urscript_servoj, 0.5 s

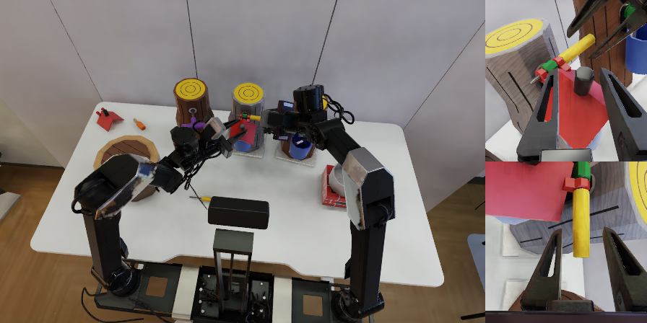R joints 26 119 -104 20 26 -66, 437 -38 207, 49 71 -52, 76 -4 65, 36. L joints -33 108 -47 -62 -14 13, 391 33 213, 69 -72 1, -70 -67 -24, 36. Camera -154 -17 865, 55 4 -83, 10 -99 3
servoj([0.4462, 2.0746, -1.8220, 0.3557, 0.4570, -1.1524]) # right
rq_move(160) # right
servoj([-0.5728, 1.8838, -0.8240, -1.0875, -0.2423, 0.2293]) # left
rq_move(160) # left

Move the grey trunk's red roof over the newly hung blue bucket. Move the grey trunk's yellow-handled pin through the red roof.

servoj([0.4480, 2.0798, -1.8225, 0.3456, 0.4564, -1.1451]) # right
rq_move(255) # right
servoj([-0.5841, 1.8926, -0.8307, -1.0810, -0.2285, 0.2300]) # left
rq_move(255) # left
